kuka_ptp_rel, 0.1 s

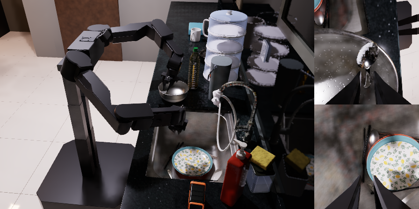R joints -64 37 78 -66 -65 45 61, 500 -196 -41, 2 28 -96, 96 -27 -6, 20. L joints 90 -23 -109 78 94 -49 -64, 417 62 62, -27 -17 -95, -95 20 24, 21. Camera 520 -1363 932, -9 82 -56, 99 11 0

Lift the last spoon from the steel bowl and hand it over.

R: PTP_REL {A1 -0.05, A2 0.87, A3 -0.76, A4 -0.39, A5 0.11, A6 0.99, A7 -1.48}
R: GRIP(21.1)
L: PTP_REL {A1 0.03, A2 0.02, A3 0.01, A4 -0.11, A5 0.04, A6 -0.10, A7 -0.02}
L: GRIP(20.9)
